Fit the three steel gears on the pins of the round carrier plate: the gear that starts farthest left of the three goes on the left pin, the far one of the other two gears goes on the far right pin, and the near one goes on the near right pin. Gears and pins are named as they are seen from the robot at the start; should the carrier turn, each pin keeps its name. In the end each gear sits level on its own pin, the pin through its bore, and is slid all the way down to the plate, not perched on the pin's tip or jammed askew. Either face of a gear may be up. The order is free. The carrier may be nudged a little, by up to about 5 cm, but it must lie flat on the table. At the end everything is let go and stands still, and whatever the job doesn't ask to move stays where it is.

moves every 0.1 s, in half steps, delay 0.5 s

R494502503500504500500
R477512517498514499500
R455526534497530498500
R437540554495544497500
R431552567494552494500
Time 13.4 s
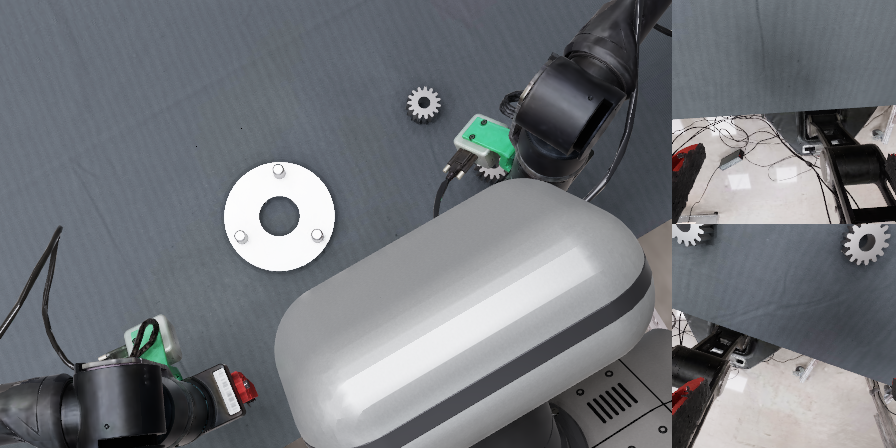C581 R549715291507598484563508577098 L465710238512599493590492543099

R433562579495558493500
R440570588496560491500
R451576592498560492500
R465574588500556493500
R481568577500546493500
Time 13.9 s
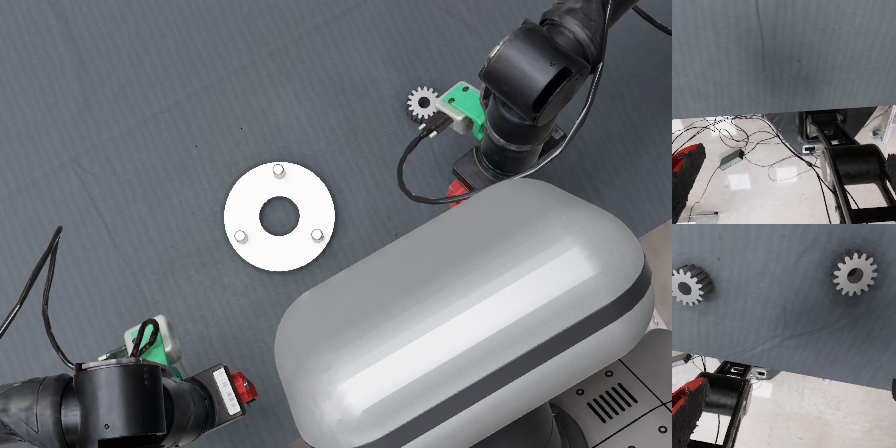C581 R540720300505598482579508560098 L465710238512599493590492543099

R491556559500534493500
R496538535499522495500
R495520509499508497500
R495508497
R497506494
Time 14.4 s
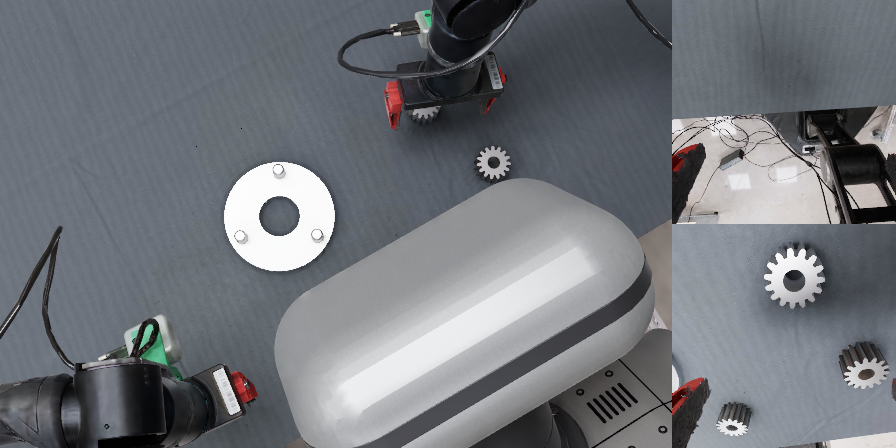C581 R528735324500598480599503513098 L465710238512599493590492543099

R499504495
R499504495
R498506496
R499504497
hold
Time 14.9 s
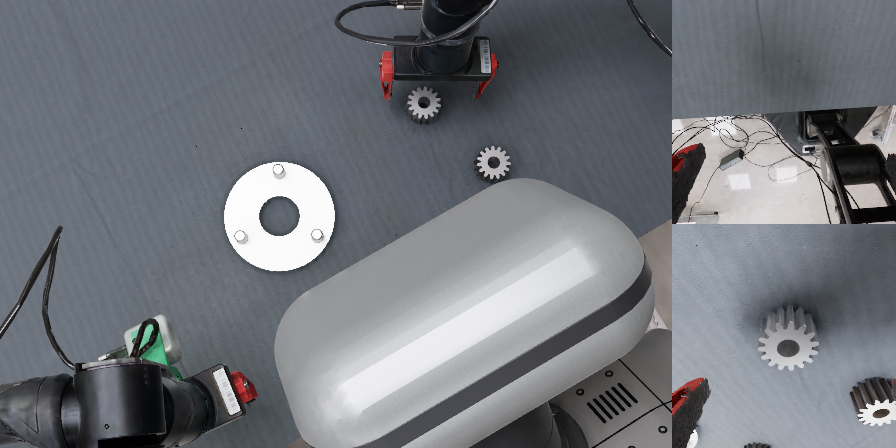C581 R527741331500598480600500500098 L465710238512599493590492543099

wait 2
R495512501500500500466
R491522504500502500466
R489528503497502501479
R493520500
R497522498
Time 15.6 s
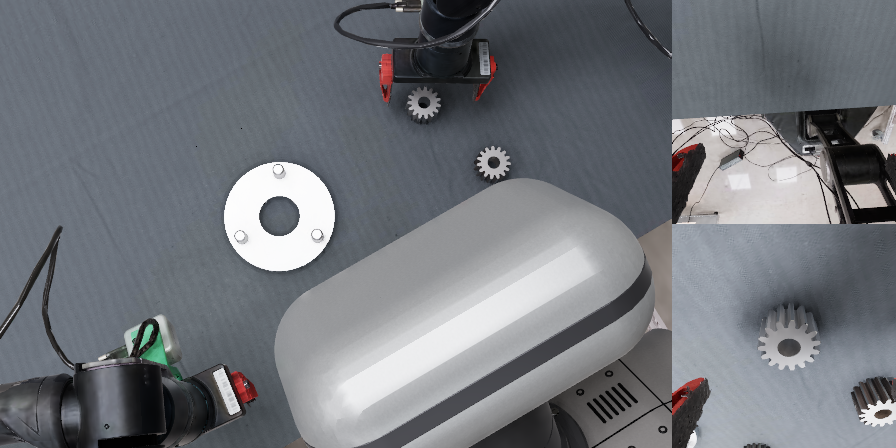C581 R527741330501598480600500500098 L465710238512599493590492543099

R498526496
R499526497
R499522497
R499520497
R499516497
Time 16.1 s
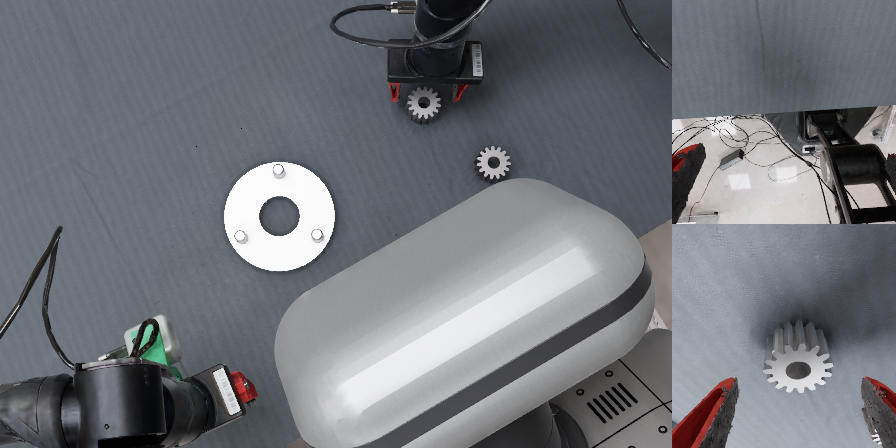C581 R526746331500598479600500499064 L465710238512599493590492543099

R499512497
R498506499500500500460
R498502499500500500460
R498500499500500500460
R500500500502500501460
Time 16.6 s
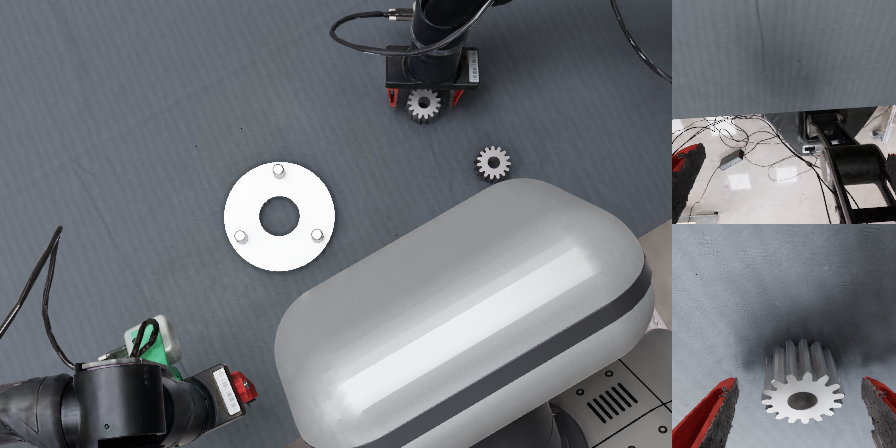C581 R525751331500598479600500499064 L465710238512599493590492543099

R498500499502500501460
R499500502500500500460
R500488504
R500476500
R500468500
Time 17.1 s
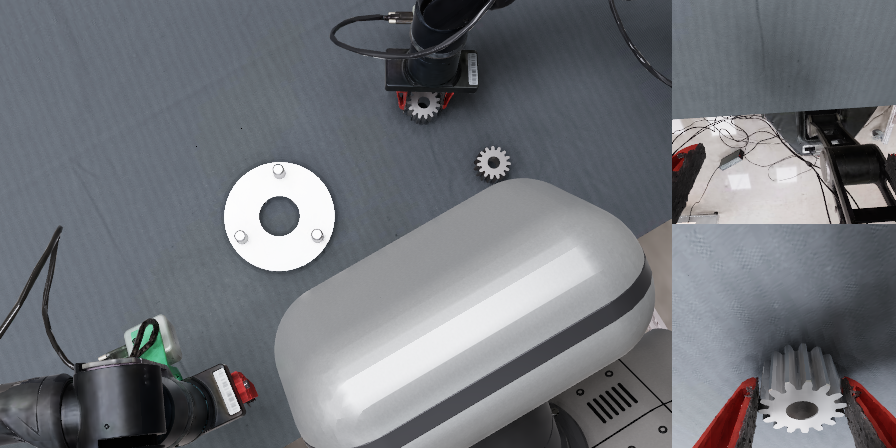C581 R525752331500598479600499499041 L465710238512599493590492543099

R498460503
R500458507
R502458508
R502466508
R502478508
R503486506
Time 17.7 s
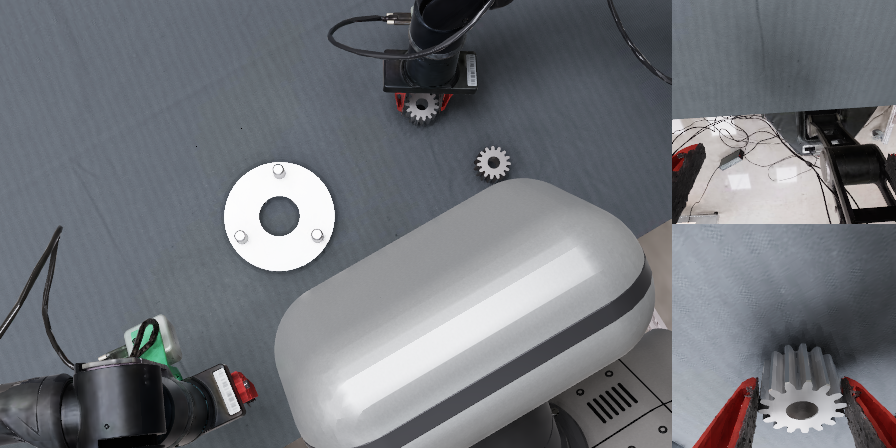C581 R525750330500598478600500499041 L465710238512599493590492543099

R504490505
R502490504
R501494505
R501496503
hold
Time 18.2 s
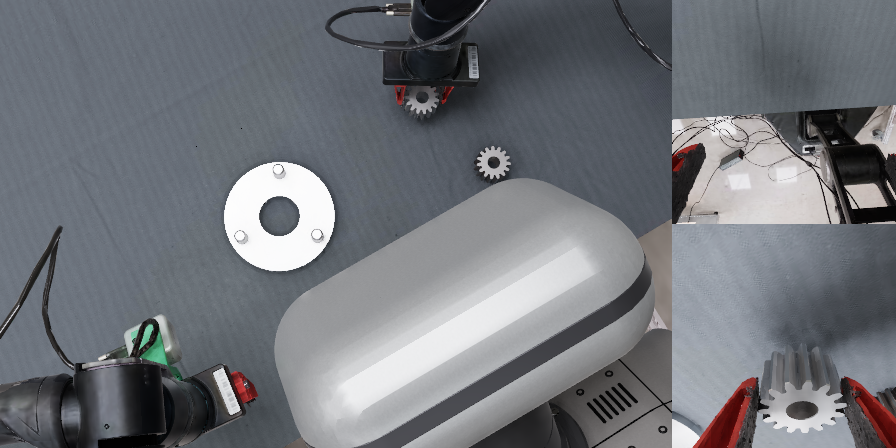C581 R524744330500598479600500499041 L465710238512599493590492543099

hold
hold
hold
R488500497
R453502489
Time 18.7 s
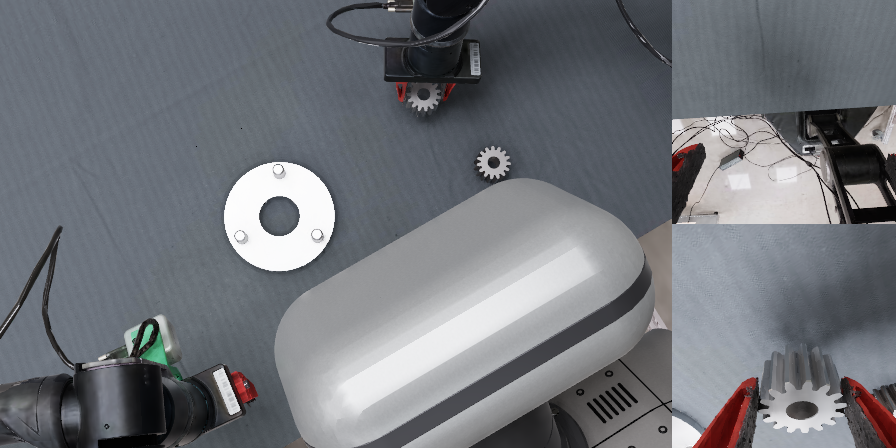C581 R525743331500598479600500499041 L465710238512599493590492543099

R408504475
R362502451
R336496428500494504490
R330490414500492504490
R345486408501492503490
R374486414501492503490
R415488435499492502490
R458494464
R483498486
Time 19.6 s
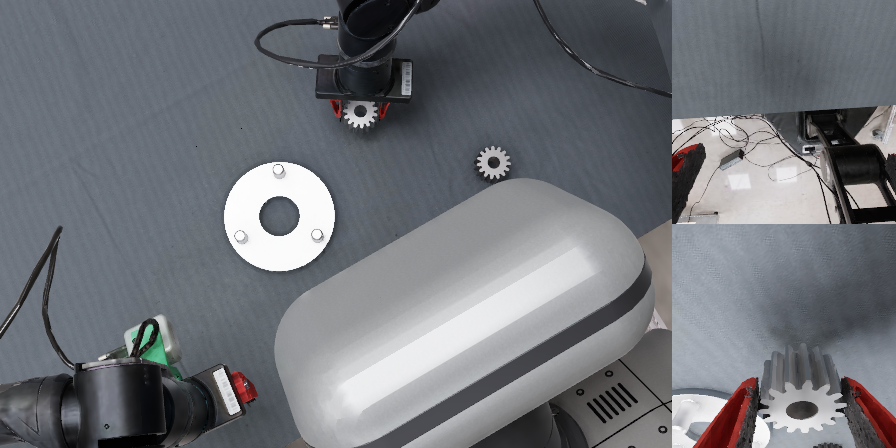C581 R502743324500598479600499496041 L465710238512599493590492543099

R497500498
hold
hold
hold
R497504498
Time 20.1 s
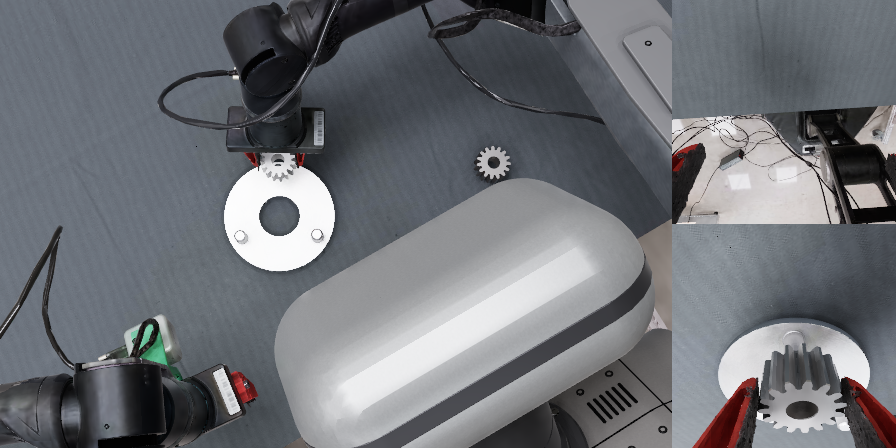C581 R481741310500598479600500500041 L465710238512599493590492543099

R497510494
R496512491
R497510489
R497508489
R500504493
R500504493
R500504493
R500504493
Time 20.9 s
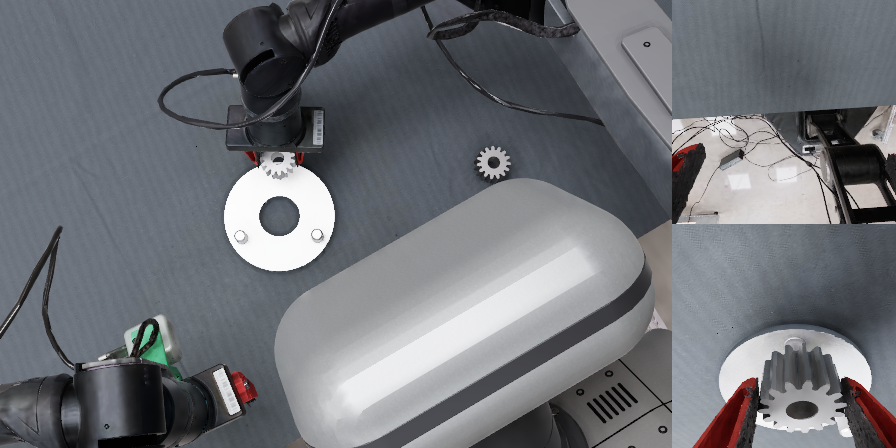C581 R481742311500598479600500499041 L465710238512599493590492543099

R499504495
R499502497
hold
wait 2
R500502500
hold
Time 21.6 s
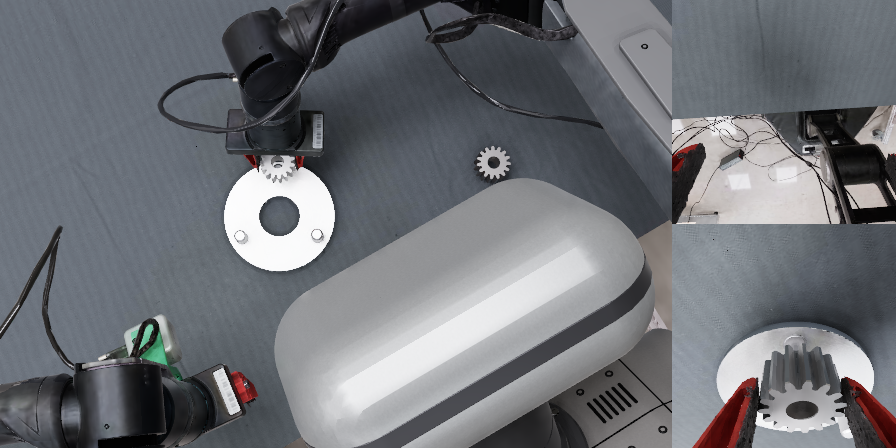C581 R481743310500598479600500499041 L465710238512599493590492543099

R499504497
R498506499
R500506500
R500506500
R500504500
R500506500
R500506500
R502506501
R502506501
hold
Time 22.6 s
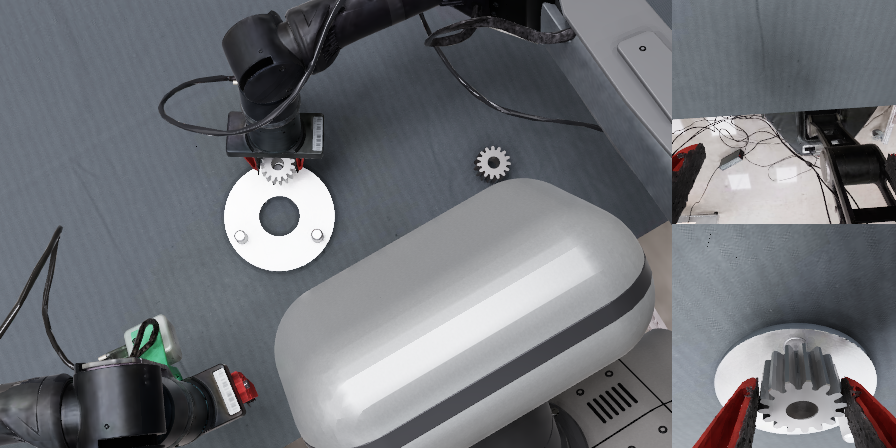C581 R481744310500598479600499499041 L465710238512599493590492543099

hold
hold
hold
R500510500
R500518500
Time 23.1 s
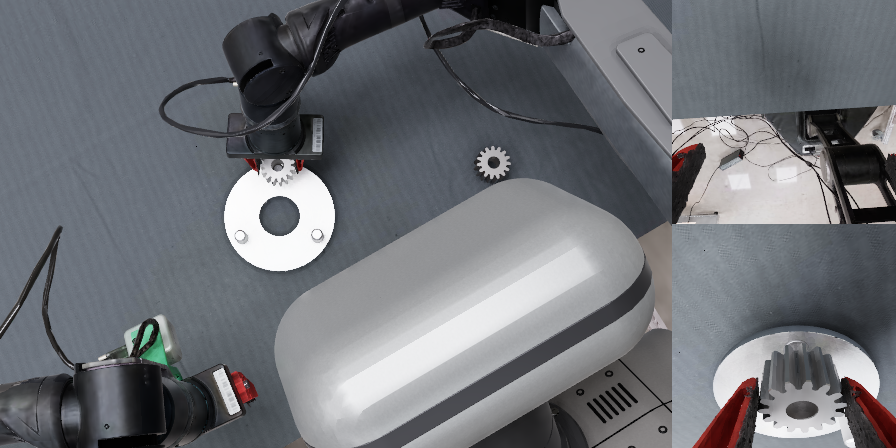C581 R481745310500598479600500500041 L465710238512599493590492543099

R500522500
R501520498
R501514498
R499510497
R498506499
hold
R498502499500500500523
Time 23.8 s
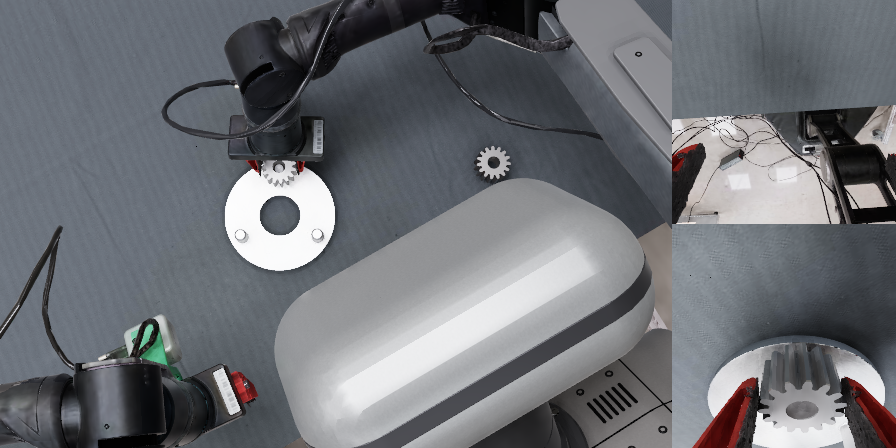C581 R481748310501598479600499500041 L465710238512599493590492543099

R498502499500500500523
R498500499500500500519
hold
hold
hold
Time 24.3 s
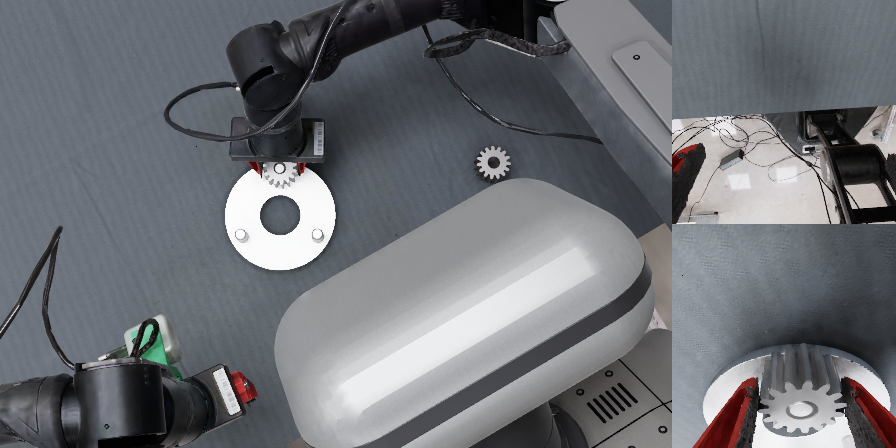C581 R481750310501598479600499499042 L465710238512599493590492543099

hold
R500488500
R500476500
R501468503
R500466504
R501476505
R503476506
R506472506
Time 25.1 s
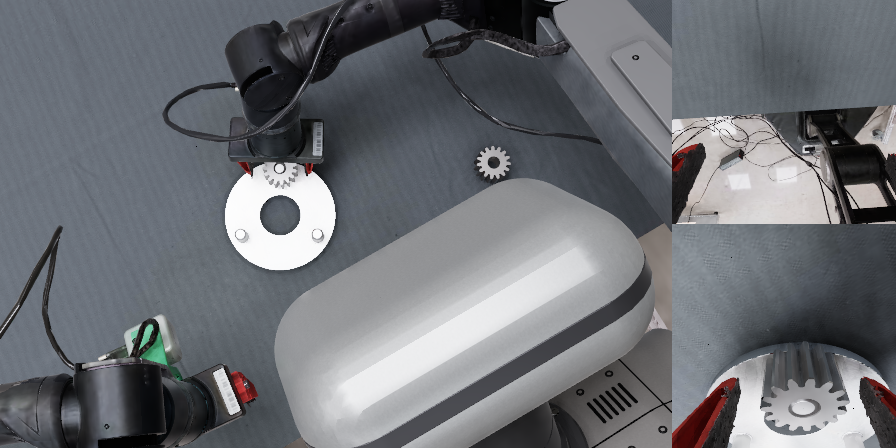C581 R481749309501598479600499499062 L465710238512599493590492543099

R505466507
R503464511
R504474509
R502488508
R505496507
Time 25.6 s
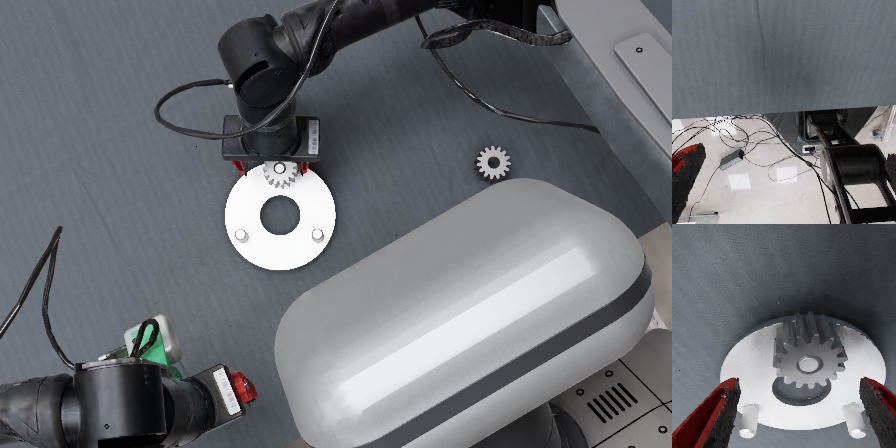C581 R480743308500598478600500500062 L465710238512599493590492543099

R504498505
R506498506
R506498506
R504498505
hold
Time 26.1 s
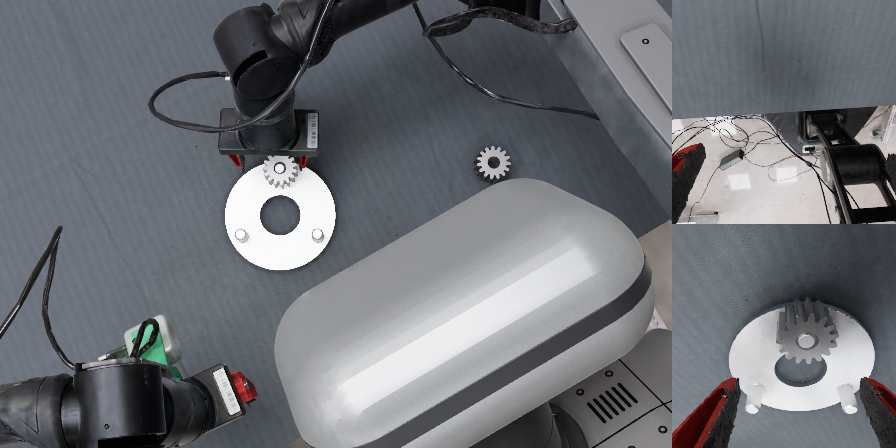C581 R479738309500598479600500500062 L465710238512599493590492543099

hold
hold
hold
R510504503
R539510513500498500500
R578520524500496500500
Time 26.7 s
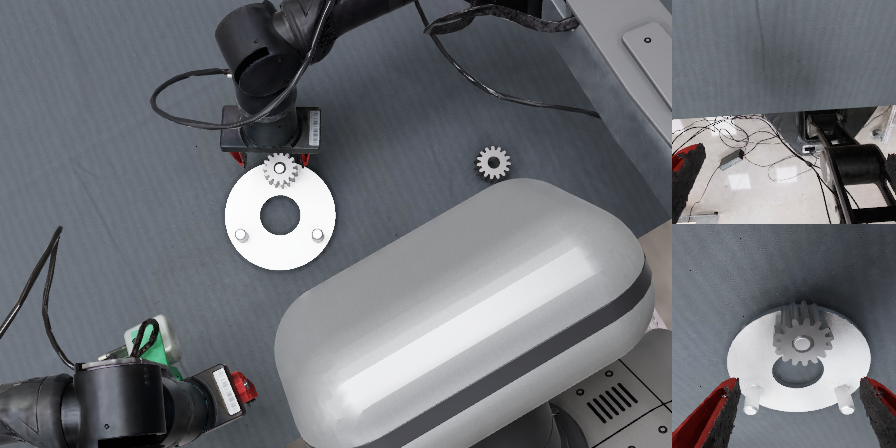C581 R480738309500598479600500499062 L465710238512599493590492543099

R621528535500496500500
R653534535500496500500
R676532530498494499500
R688526518499494497500
R687516504499496497500
R674508490499496497500
R651500486499498497500
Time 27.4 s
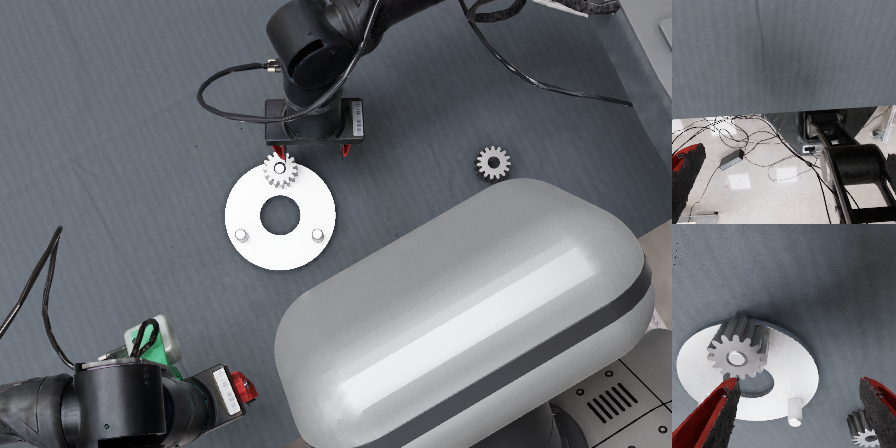C581 R495739313500598480600501505062 L465710238512599493590492543099

R618498483499500497500
R576498488
R535502495
R510504499
R500504496
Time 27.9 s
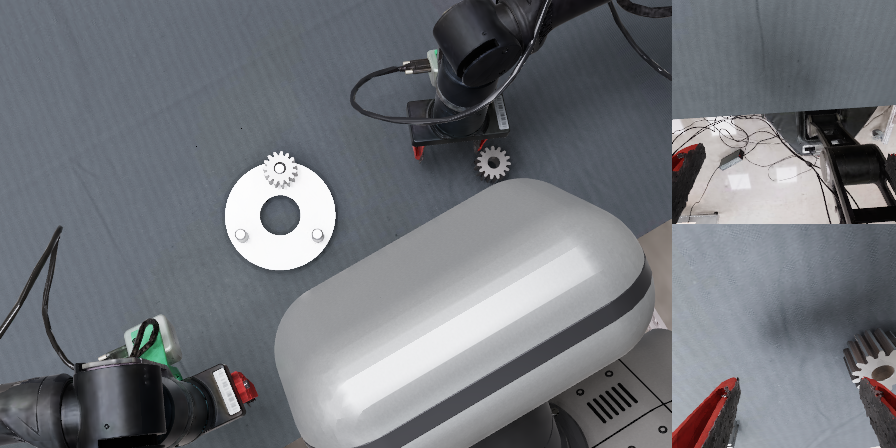C581 R535742313502598480599501513062 L465710238512599493590492543099

R500504496
R500502496
hold
hold
hold
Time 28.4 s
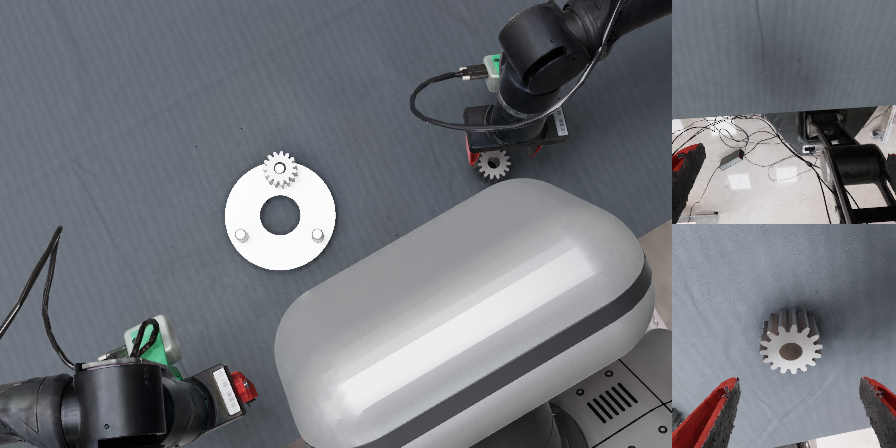C581 R548742312503598480599499513062 L465710238512599493590492543099

R497512501
R495524501
R494532499
R494532499
R492532498
R494522499
R495518497
R495518497
